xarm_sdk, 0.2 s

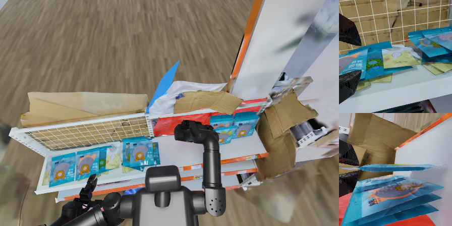R 506 -386 203, 2 -92 -39, 98 9 -18, 11. L 249 492 88, 90 -13 -41, -39 13 -91, 47. Camera -111 -39 1375, 56 -1 -83, -5 -100 -2
right.set_servo_cartesian([506.3, -386.1, 203.3, -155.4, 64.6, 117.9])
right.set_gripper_position(103)
left.set_servo_cartesian([249.1, 492.1, 87.7, -114.1, 3.8, -99.6])
left.set_gripper_position(419)

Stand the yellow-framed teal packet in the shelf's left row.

right.set_servo_cartesian([508.0, -390.1, 202.5, -155.1, 65.0, 118.2])
right.set_gripper_position(0)
left.set_servo_cartesian([245.9, 533.0, 75.9, -122.2, -0.3, -92.8])
left.set_gripper_position(429)
